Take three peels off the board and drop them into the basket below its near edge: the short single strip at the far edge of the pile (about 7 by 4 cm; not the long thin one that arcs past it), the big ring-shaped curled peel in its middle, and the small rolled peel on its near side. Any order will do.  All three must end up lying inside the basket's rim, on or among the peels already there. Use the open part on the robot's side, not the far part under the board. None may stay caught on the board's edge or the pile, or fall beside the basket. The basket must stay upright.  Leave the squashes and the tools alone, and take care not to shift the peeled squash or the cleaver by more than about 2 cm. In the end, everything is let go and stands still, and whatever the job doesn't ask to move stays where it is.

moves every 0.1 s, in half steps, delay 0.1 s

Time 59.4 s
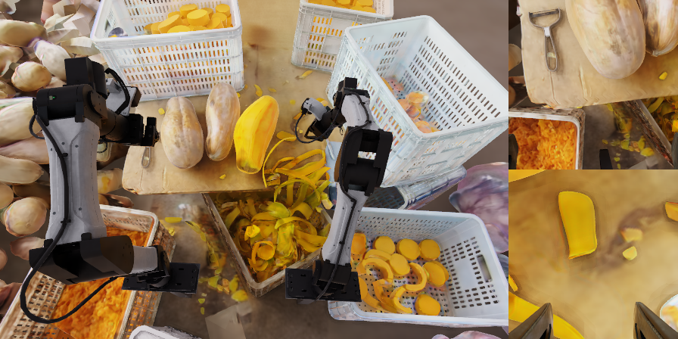C560 R550697403458586529554499584053 L427641353505590544600498494098

R486498504499494510500
R487498496499494510500
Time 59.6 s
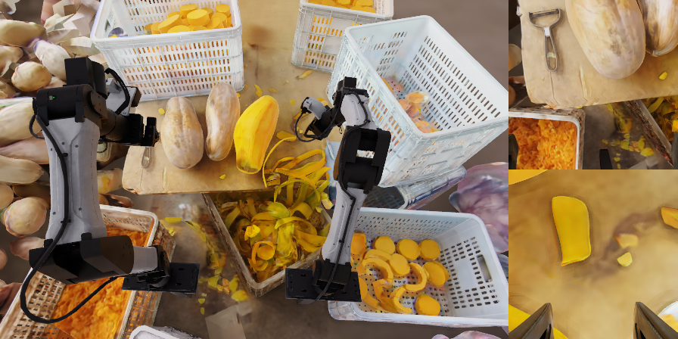C560 R549697405456585529554499584053 L427641353505590544600498494098

R489500495498494508500
R490504493498494508500
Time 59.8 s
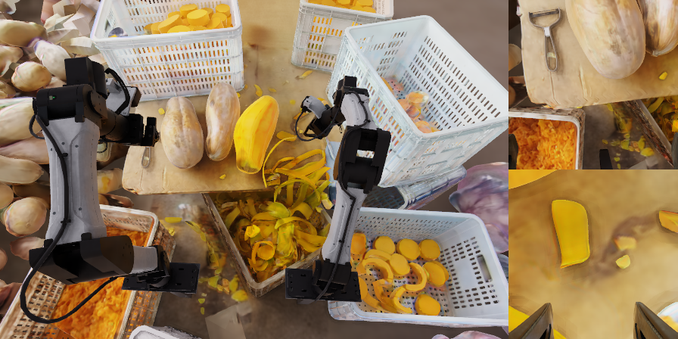C560 R549697405456585529554499584053 L427641353505590544600498494098

R490504493498494508500
R491504495498496506500
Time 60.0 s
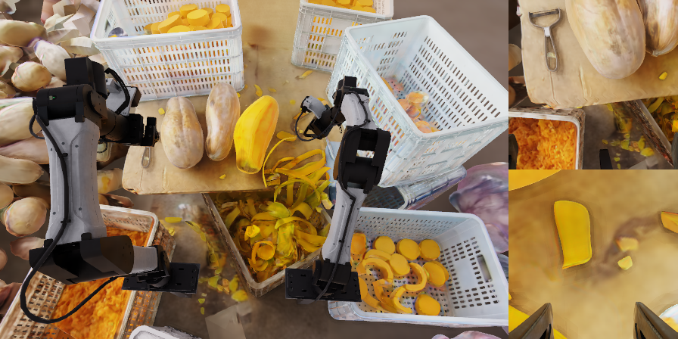C560 R549697405455585529553500585053 L427641353505590544600498494098

R495500496
hold
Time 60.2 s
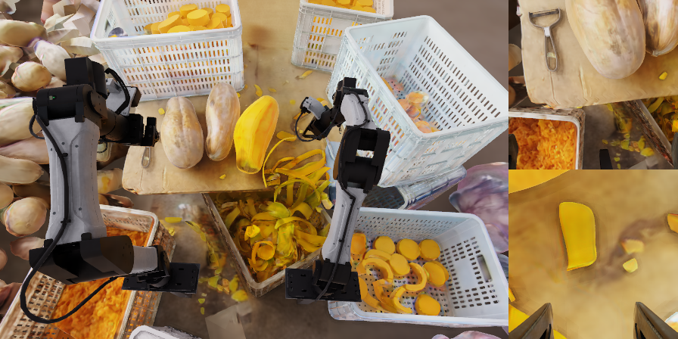C560 R548697404453584527552501585053 L427641353505590544600498494098

hold
hold
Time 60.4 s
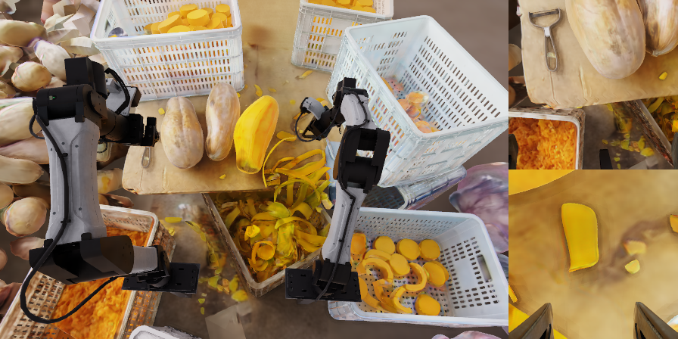C560 R548697404452584527552502586053 L427641353505590544600498494098

hold
hold
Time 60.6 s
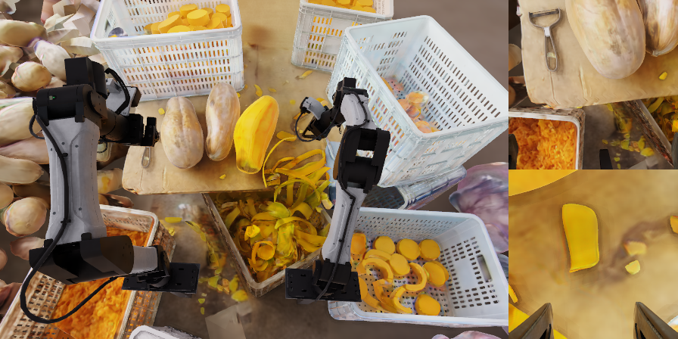C560 R548697404452584527552502586053 L427641353505590544600498494098

R495510503
R488520505
R478536511500498500500
R468554512
